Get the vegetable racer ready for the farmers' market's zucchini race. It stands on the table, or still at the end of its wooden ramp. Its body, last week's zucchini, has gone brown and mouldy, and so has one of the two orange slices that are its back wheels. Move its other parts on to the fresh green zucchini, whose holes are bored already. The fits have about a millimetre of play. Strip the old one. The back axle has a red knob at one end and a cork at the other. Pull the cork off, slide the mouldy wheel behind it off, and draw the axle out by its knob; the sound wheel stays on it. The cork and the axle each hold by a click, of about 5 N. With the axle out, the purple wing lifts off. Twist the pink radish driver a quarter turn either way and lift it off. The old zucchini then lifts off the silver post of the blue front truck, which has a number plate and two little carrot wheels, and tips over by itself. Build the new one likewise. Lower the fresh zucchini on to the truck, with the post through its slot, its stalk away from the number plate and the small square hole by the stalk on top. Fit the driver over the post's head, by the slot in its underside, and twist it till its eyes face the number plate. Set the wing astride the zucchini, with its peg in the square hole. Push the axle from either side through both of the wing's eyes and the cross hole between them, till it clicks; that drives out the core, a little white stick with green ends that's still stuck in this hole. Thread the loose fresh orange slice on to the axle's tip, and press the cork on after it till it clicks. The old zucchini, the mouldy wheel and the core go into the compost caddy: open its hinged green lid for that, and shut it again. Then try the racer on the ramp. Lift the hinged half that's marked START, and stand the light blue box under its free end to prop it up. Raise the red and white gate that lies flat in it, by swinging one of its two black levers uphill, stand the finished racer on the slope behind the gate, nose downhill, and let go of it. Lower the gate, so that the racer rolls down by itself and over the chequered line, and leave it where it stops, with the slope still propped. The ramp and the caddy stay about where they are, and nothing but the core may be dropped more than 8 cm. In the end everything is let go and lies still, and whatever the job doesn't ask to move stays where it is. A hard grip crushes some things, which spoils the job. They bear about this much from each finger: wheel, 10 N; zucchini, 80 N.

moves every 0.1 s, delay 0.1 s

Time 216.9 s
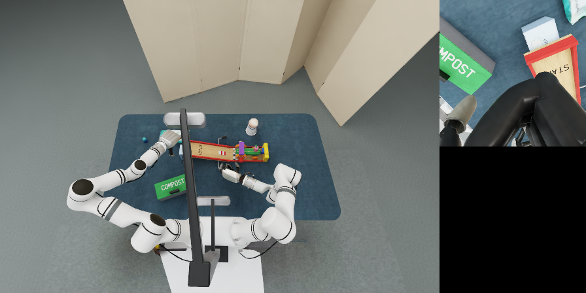C565 R508789357498565576400500497073e571715316 L436750366516598491544502590091e384664286

R498497500
R498498500
hold
hold
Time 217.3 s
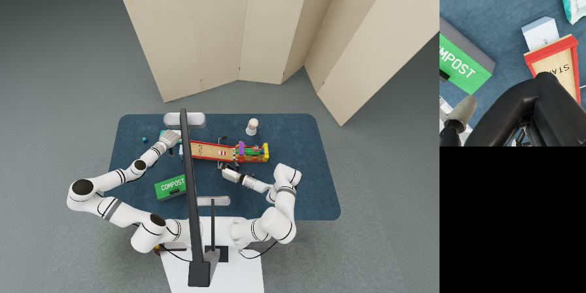C565 R507788357497564576400500497073e571715316 L436750366516598491544502590091e384664286

hold
hold
hold
hold
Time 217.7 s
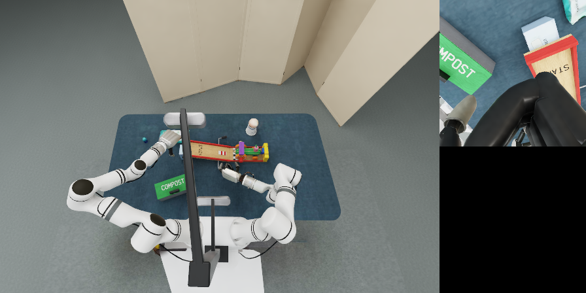C565 R507788357497564576400500497073e571715316 L436750366516598491544502590091e384664286

hold
hold
hold
hold
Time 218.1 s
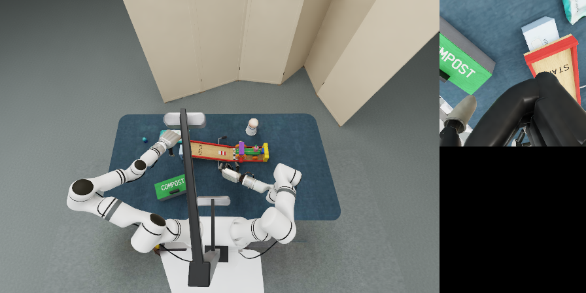C565 R507788357497564576400500497073e571715316 L436750366516598491544502590091e384664286

hold
hold
hold
hold
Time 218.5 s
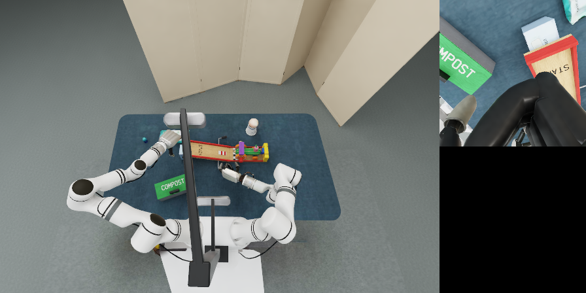C565 R507788357497564576400500497073e571715316 L436750366516598491544502590091e384664286

done
